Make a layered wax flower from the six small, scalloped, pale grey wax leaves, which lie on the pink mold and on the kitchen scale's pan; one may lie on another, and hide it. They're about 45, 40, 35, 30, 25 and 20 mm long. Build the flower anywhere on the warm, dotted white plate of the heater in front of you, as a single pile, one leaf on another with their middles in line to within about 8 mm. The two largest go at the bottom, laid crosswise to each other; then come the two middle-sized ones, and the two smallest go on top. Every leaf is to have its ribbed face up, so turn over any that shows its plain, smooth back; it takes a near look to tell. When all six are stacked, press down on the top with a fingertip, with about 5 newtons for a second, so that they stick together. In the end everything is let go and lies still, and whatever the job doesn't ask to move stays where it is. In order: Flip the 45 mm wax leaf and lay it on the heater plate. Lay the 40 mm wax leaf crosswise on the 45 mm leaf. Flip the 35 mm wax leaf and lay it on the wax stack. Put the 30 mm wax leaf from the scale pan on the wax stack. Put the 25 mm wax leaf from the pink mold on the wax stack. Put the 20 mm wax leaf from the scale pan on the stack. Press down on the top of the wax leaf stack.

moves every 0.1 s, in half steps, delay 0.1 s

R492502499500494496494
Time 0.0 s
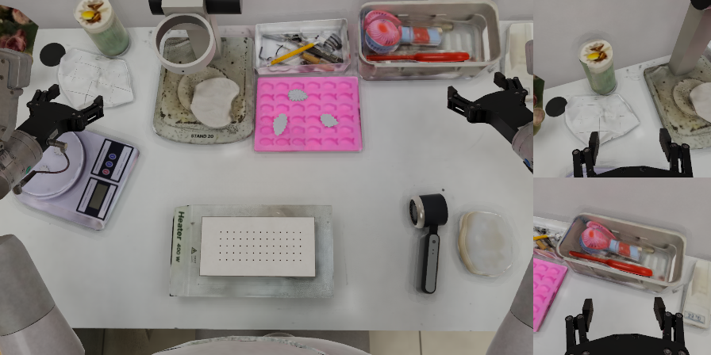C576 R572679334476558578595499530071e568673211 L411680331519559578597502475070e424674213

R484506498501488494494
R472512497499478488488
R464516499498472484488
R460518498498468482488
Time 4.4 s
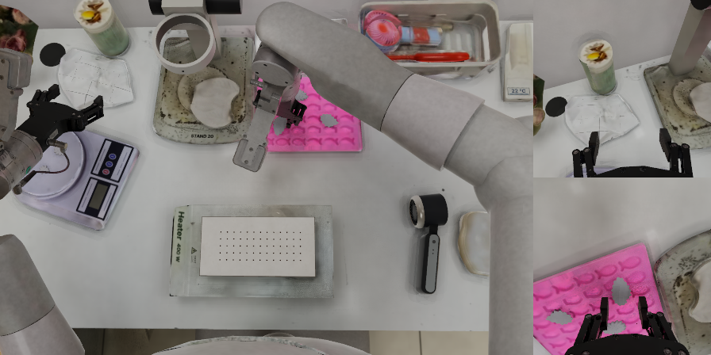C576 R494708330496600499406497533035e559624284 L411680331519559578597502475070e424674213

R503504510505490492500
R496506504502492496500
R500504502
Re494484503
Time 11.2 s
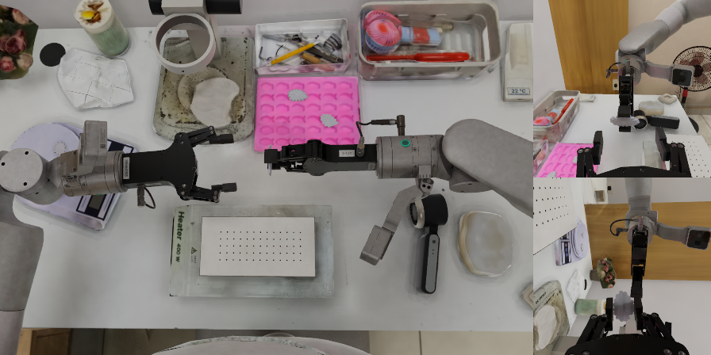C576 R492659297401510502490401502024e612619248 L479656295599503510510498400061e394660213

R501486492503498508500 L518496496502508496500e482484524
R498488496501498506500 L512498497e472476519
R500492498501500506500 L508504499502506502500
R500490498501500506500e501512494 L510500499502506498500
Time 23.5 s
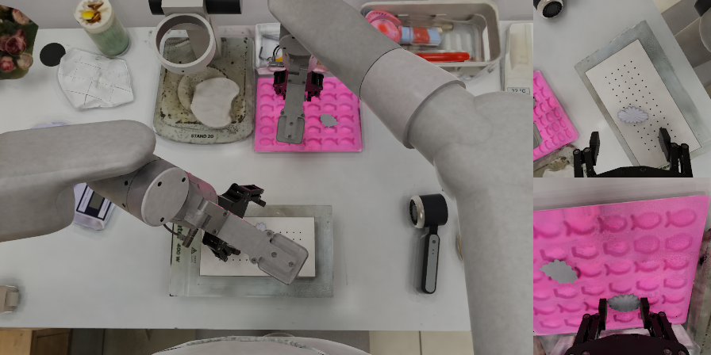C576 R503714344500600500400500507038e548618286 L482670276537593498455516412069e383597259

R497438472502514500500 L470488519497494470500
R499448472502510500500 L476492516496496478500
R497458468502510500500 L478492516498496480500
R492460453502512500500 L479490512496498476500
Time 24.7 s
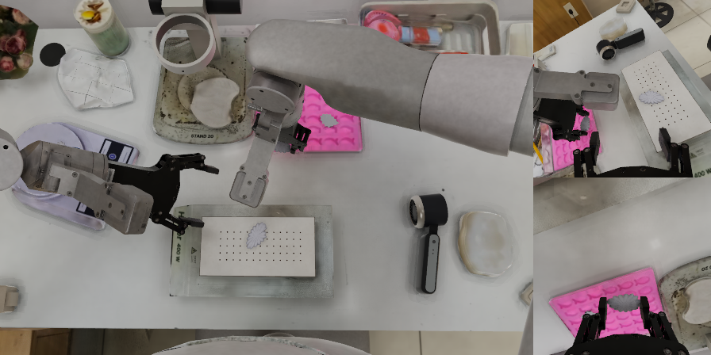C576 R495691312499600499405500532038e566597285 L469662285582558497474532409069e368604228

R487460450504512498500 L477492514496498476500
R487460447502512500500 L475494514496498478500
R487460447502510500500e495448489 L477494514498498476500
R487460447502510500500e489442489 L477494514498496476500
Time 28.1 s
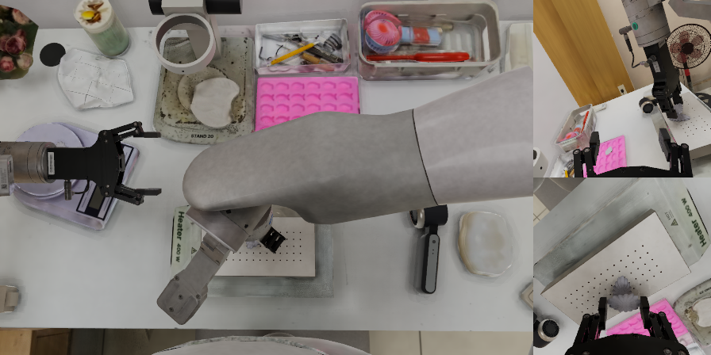C576 R487674274500600500419500558038e560575281 L453654295600499500500534406069e370612233

R500514498
R500514498
R500514500
R500510500
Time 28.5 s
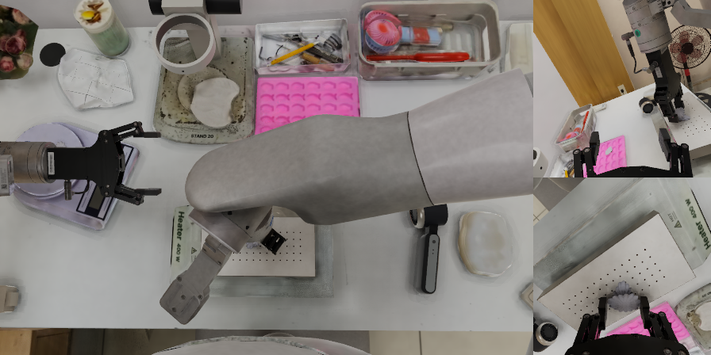C576 R487677274500600500418500558038e559576282 L453654295600499500500534406069e370612233

R500510498
R500510498
R500508498500502500514
R500504500500502500509e504512504
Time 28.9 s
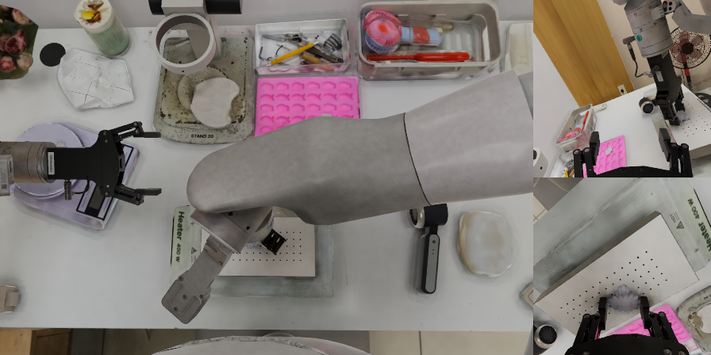C576 R487678274500600500419500558040e559577282 L453654295600499500500534406069e370612233

R500502498500500500506
hold
hold
hold
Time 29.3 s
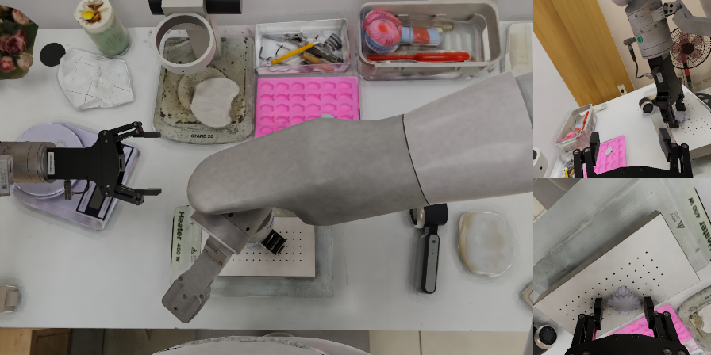C576 R487679274501600501419500559048e559578282 L453654295600499500500534406069e370612233

R500478498
R500460498
R511452529500494500500
R527454555500488500500
R531486569504492500500
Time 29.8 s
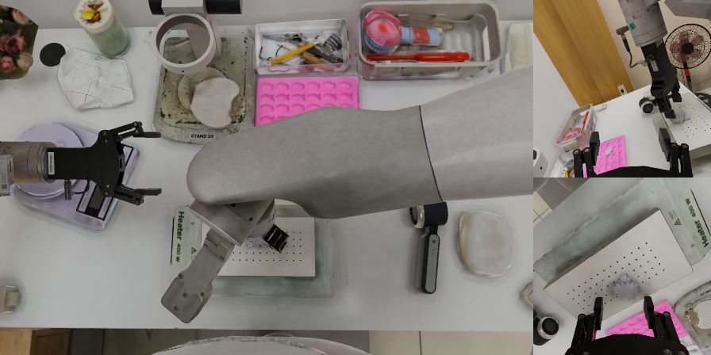C576 R488672276501600499416501555048e562575281 L453654295600499500500534406069e370612233

R532520565
R533536557500498500500
R521524536
R521526536500498500500e504500498
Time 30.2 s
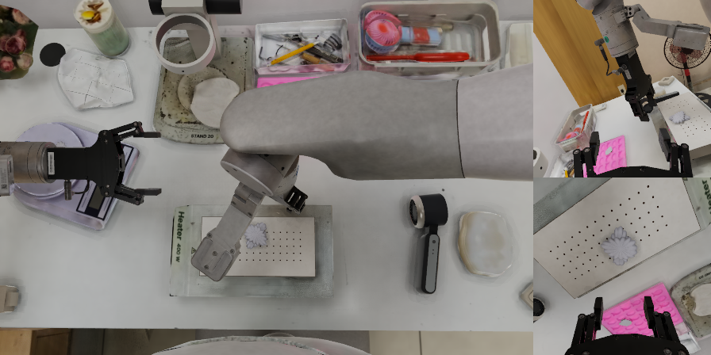C576 R494674288500600500414500552048e567575279 L453654295600499500500534406069e370612233

R525534549500494500500e504502500
R532536559
R520524538
R521526536500498500500
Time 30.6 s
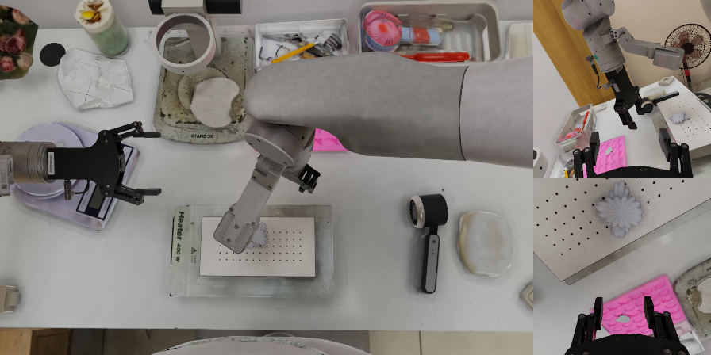C576 R499680297500600500413500549048e568576280 L453654295600499500500534406069e370612233

R525534549500494500500
R533540555500496500500
R521526534
R523526534500498500500
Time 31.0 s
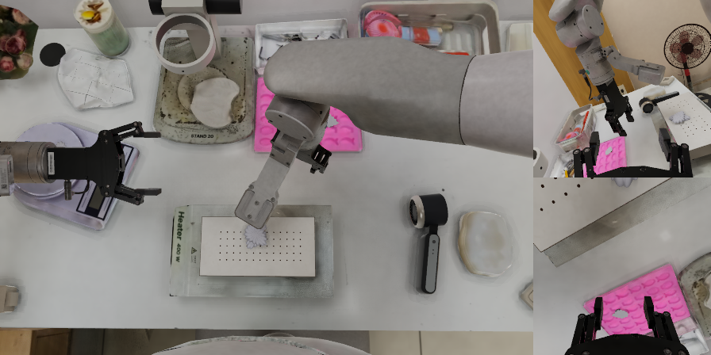C576 R503686305500600501411500546048e569580281 L453654295600499500500534406069e370612233

R525534549
R533540557498498498500
R521528534
R519528534500496500500
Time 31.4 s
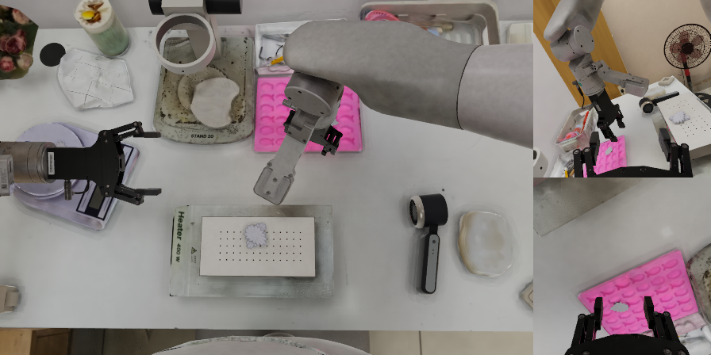C576 R508692315500600500410500544048e569584282 L453654295600499500500534406069e370612233

R526534545500494500500
R533540553500496498500
R519528534e501534506
R515526528e504534504
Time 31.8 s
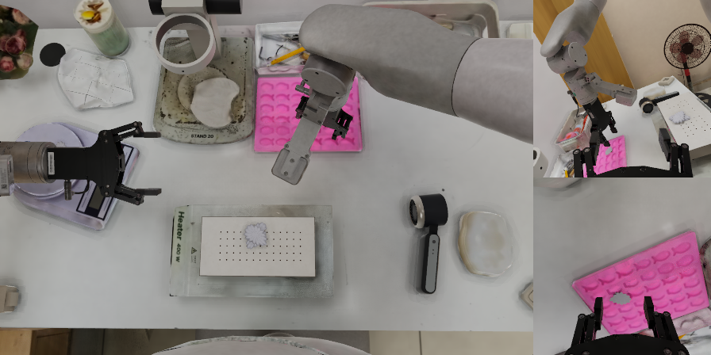C576 R513698323500600501409500541048e569589283 L453654295600499500500534406069e370612233

R513526527498498502500
R517524530
R514520523500498500500
R510518519
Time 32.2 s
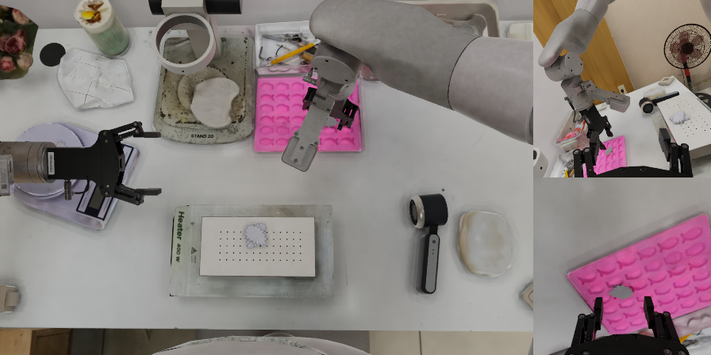C576 R516703330500600500408500539048e568594284 L453654295600499500500534406069e370612233

R507514513
R503514508500498498500
R502514504
R502514502e504520500
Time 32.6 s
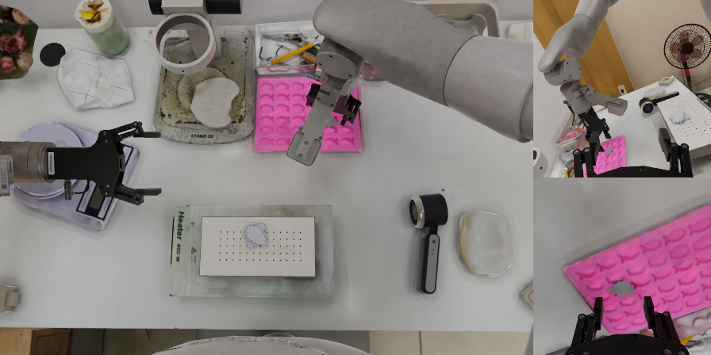C576 R517705332500600500408500539048e567596285 L453654295600499500500534406069e370612233

R502514502500498500500e506520501
R502516500
R504514504
R502508504
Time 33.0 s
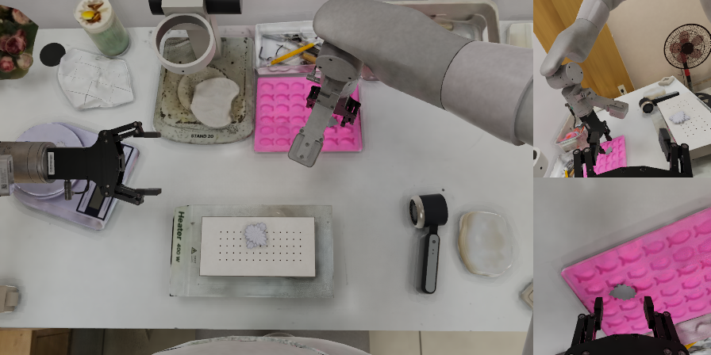C576 R518708332500600500407500538048e568599285 L453654295600499500500534406069e370612233

hold
hold
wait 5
R500510498500498500494
R500518498500498500494
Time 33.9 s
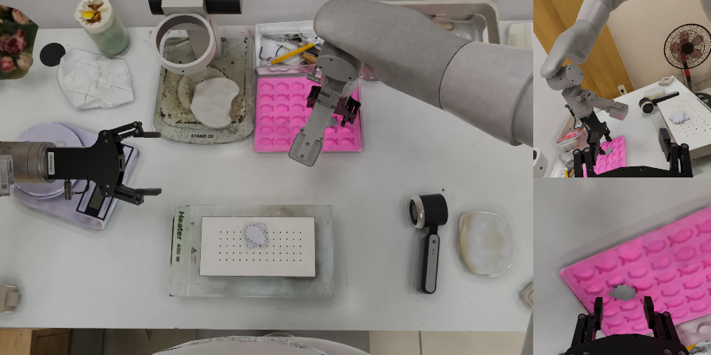C576 R518708332500600500407500538047e567600285 L453654295600499500500534406069e370612233

R500518496
R500514498
R500512500
R500512498
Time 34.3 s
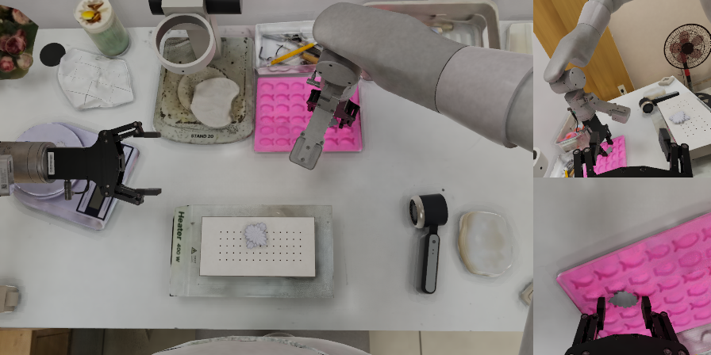C576 R518712332500600500407500537042e567602285 L453654295600499500500534406069e370612233

R500510498
R500508500
R500508500
R500506500500500500494
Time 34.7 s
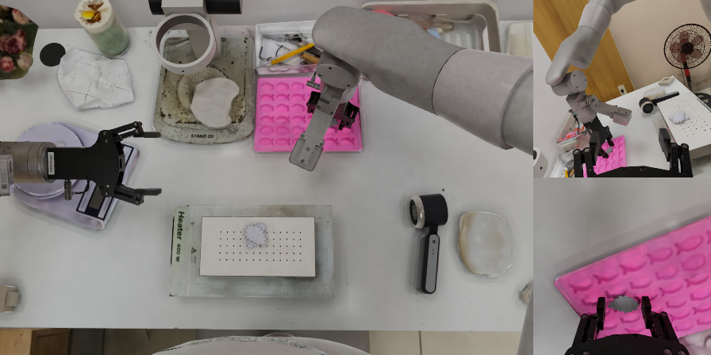C576 R518713332500600500407500537042e566603285 L453654295600499500500534406069e370612233

R500504500500500500494
R500502500500500500488
R500500500500500500488
R500500500500500500488
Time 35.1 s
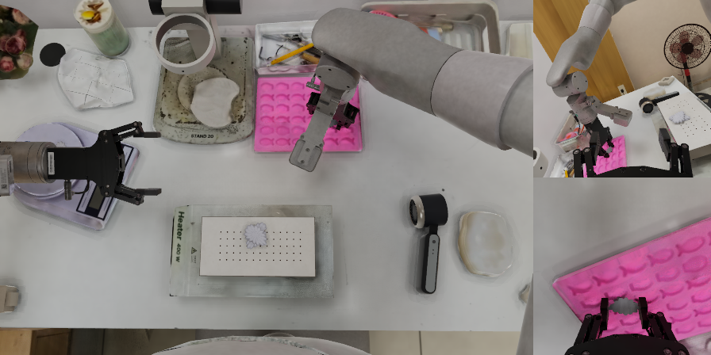C576 R518714332500600500407500537034e566603285 L453654295600499500500534406069e370612233

R500500500500500500494
R500484500502500502494
R500468500501500506494
R496452498504498518504
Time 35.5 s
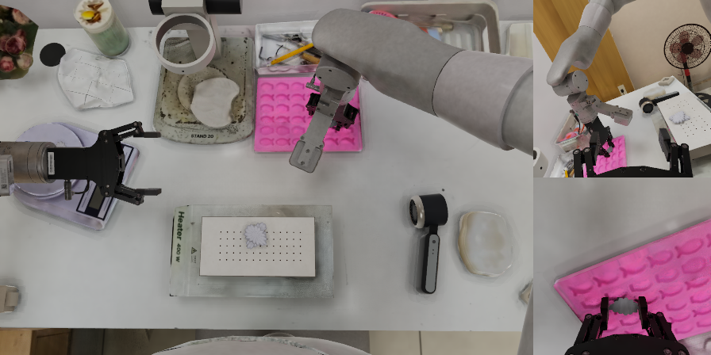C576 R518713331499600500407499537034e568602285 L453654295600499500500534406069e370612233

R492444495507494531500
R491444485507494535500
R486446477507496537500
R481448470508494539500e587500454
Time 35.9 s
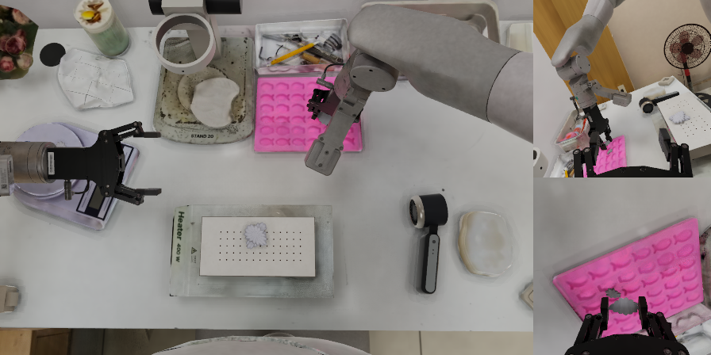C576 R515703329478598504408478532034e580597280 L453654295600499500500534406069e370612233

R481448468508494539500e583508450
R481450464506496539500
R481452464505496537500
R481452466507494537500
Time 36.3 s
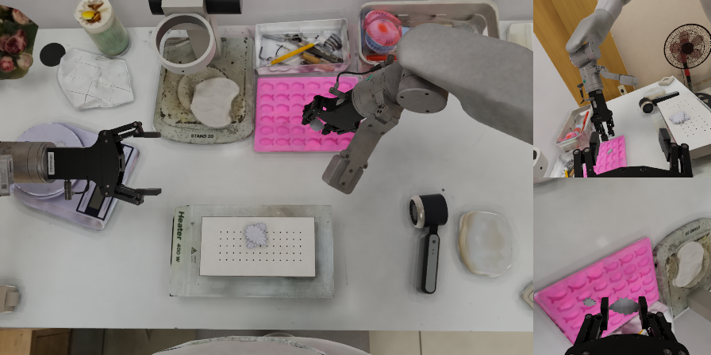C576 R510693322452587507416452525034e595598271 L453654295600499500500534406069e370612233

R479452466506494539500
R481454464506494539500
R481454464507494537500
R481454464505496537500
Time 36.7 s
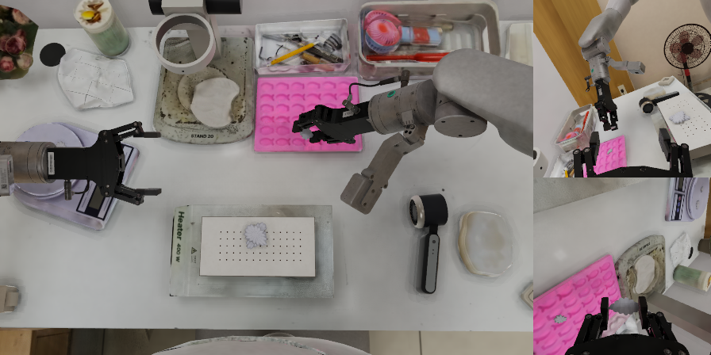C576 R505683315429570508431429517034e605601262 L453654295600499500500534406069e370612233

R481454466505496537500e532532459
R481454464507494537500e528534460
R482456462506494539500
R482458462504494539500 L522502500494500501494
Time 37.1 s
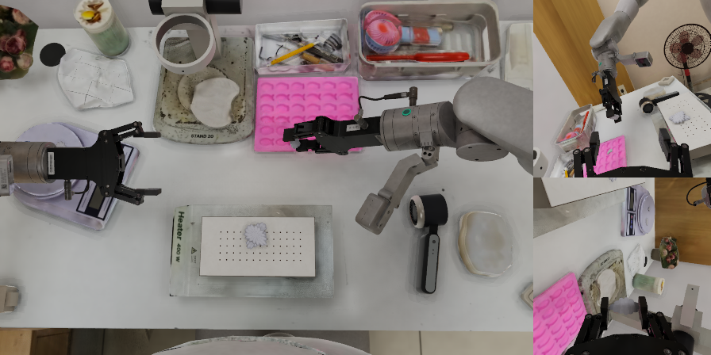C576 R499672307411545507456411509034e610606254 L453654295600499500500534406069e370612233

R481458464505494537500 L542504500488500501494
R483462468505494531500 L560502498480500498488
R485466472503496526500 L568504499476500500488
R486470477504496524500 L571504497478502500488e509522515
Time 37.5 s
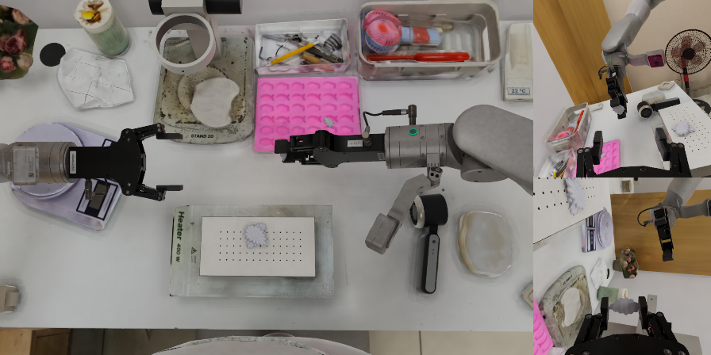C576 R496664301403525504475403504034e612610252 L462655295600500501501524403059e371613235

R488474481504496520500 L562502498482502500488e509522515
R489480485502498516500 L553502497484500498488
R491482489503498514500 L545502496486500499492
R493486489501498512500 L536504497488502499500
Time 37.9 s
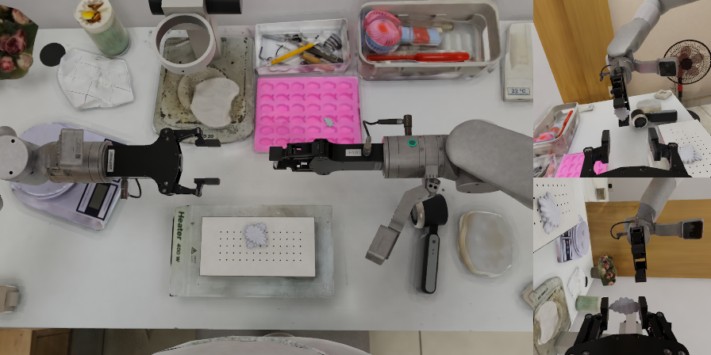C576 R494659297401511502489401502034e612612251 L474655295600500501501511401043e372616238

R495488493501498510500 L528502499490502499500
R496492496501500506500 L518502500494500499500
R496492498502500504500 L516500498494500499500
R496490496502500504500 L516502498
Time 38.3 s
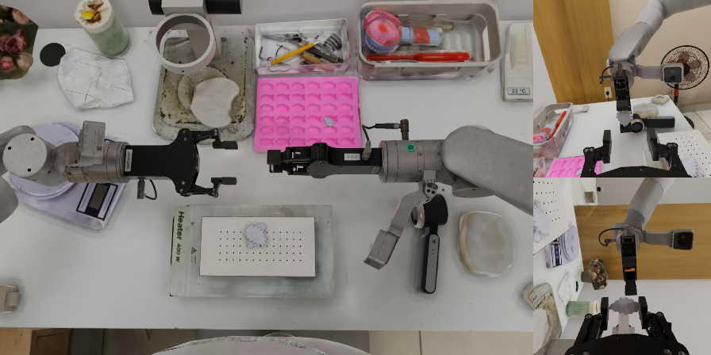C576 R493657296400505501495400501034e611613251 L479656295600499500500505400042e373617241

R496492496502500504500 L514500499496500500500
R496492496501498506500 L512502499496500502500
R496492496 L512500499494500501500
R496494498502500504500 L514500499
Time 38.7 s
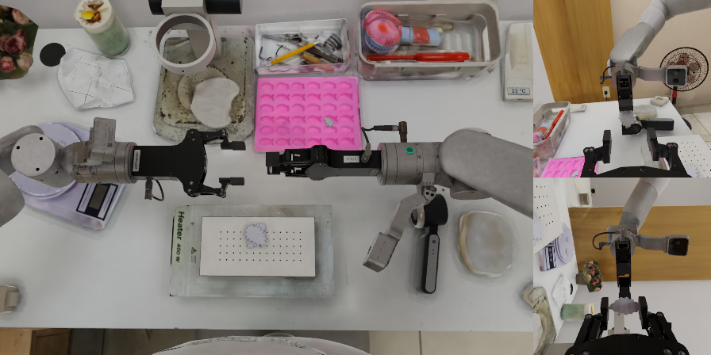C576 R492656295400502500498400500034e611614251 L482656295600500500500502400042e374618242

R498494498 L510500499
R498496498 L504500498
R498496500
R498496500
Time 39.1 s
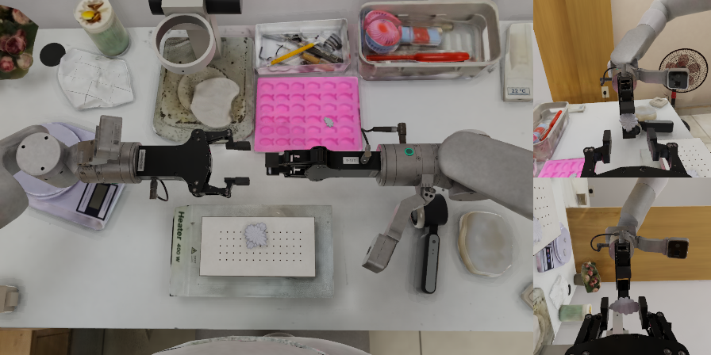C576 R492656294400500501500400500034e611614251 L483656295600500500500501400042e374618242

R498496500
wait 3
L514500499
L524500500
L526498499
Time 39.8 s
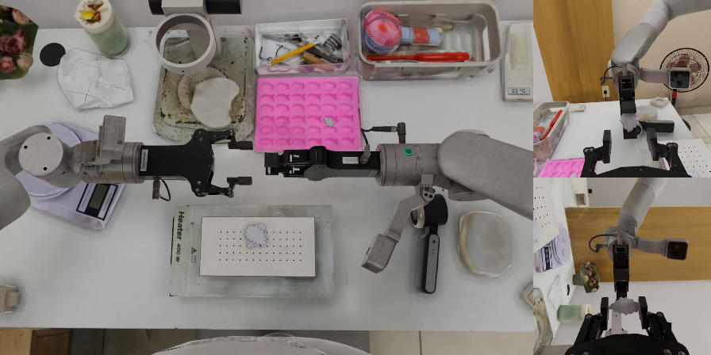C576 R492655294400500501500400500034e611614251 L485656295600500501501501400042e374618243

L520498498
L516498498
L514500499
L514500499
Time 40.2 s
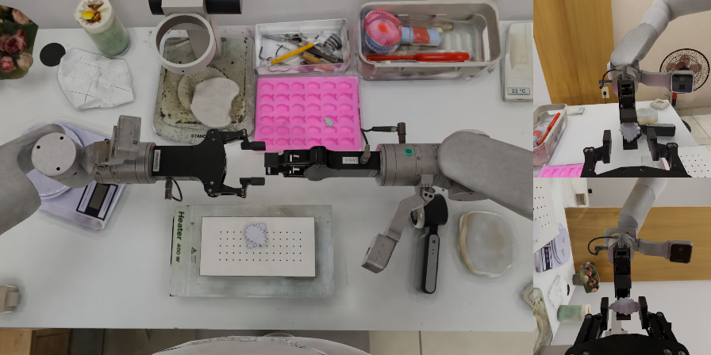C576 R492655294400500501500400500034e611614251 L489656295600500501501501400042e375619244

L510500499
L508498499
L510500499
L510500499
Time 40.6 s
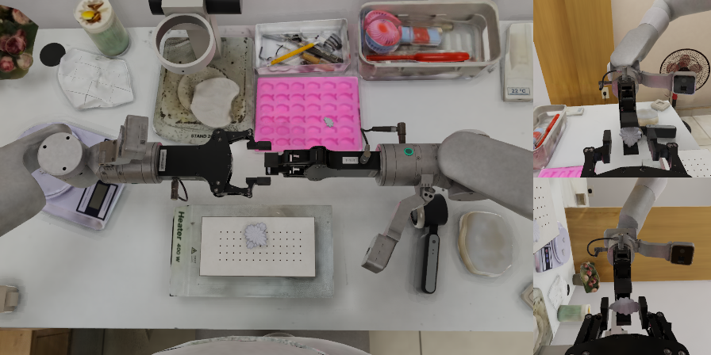C576 R492655294400500501500400500034e611614251 L491656295600500501501501400042e376619245

L506500499498500500494
L502500500498500500494
L500500500500500498488
L500500500500500500488
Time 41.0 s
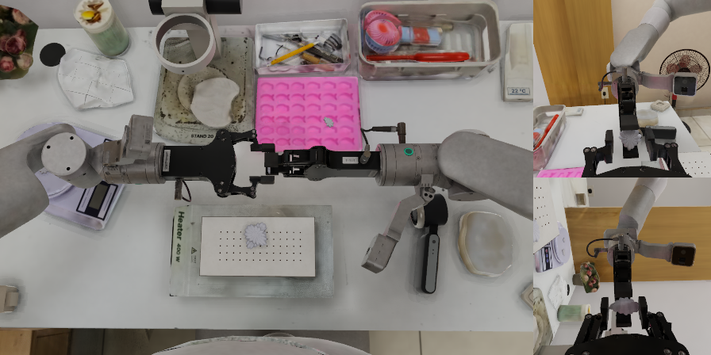C576 R492655294400500501500400500034e611614251 L492656295600500501501501400035e376620246

L500500500500500500488
L500500500500500500488
L500500500500500500488
L500500500500500500488
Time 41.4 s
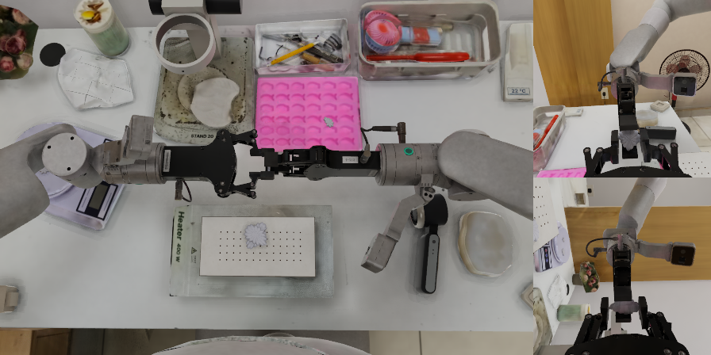C576 R492655295400500501500400499034e611614251 L492656295600500500500500400024e376620246

L498500502500500500494
L498500502500500500494
L500500502500500500494
L500500502500500500504
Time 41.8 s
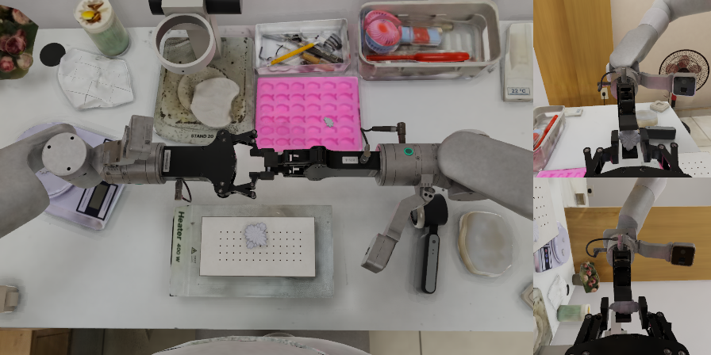C576 R492655294400500501500400500034e611614251 L492656295600500500500500400024e376620246

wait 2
R500500500500500500514
R500500500500500500510
R500500502500500500506
hold
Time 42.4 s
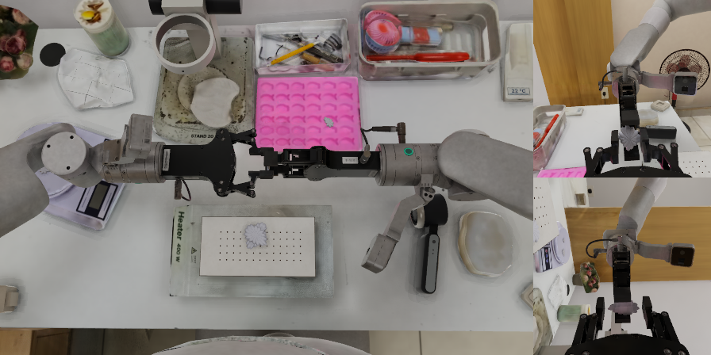C576 R492655294400500501500400500044e611614251 L492656295600500500500500400024e376620246

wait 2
R520500500
R542500500
R553506509495508487500
R551508513488512475500
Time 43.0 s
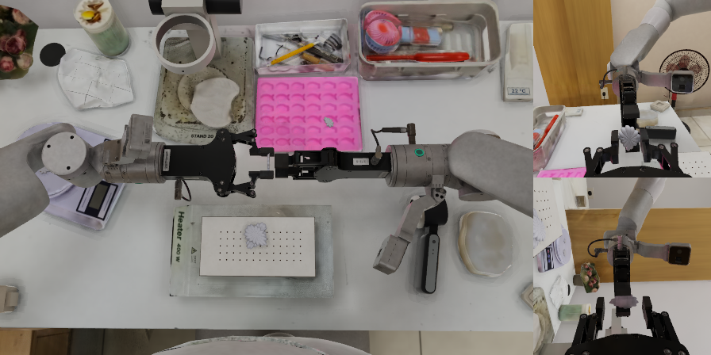C576 R497656294400502501498400501044e613613249 L492656295600500500500500400024e376620246

R541514516487514469494 L498502496501502506500
R532522525489516469494 L499504492503502512500
R521530530489514469491 L495508487508504523500
R517536534487514467494 L496510482509508531500
